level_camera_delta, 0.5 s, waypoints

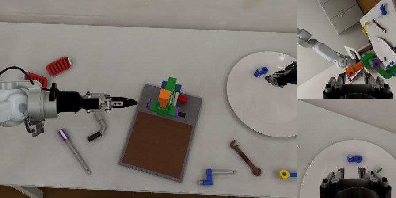R 395 1010 546, -22 86 46, 91 1 42, 35. L -42 787 354, 99 15 6, -16 86 49, 45. Camera 1092, 0 91 42, 100 0 0

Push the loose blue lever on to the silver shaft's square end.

R502501499500500499501 L478518487439469485501
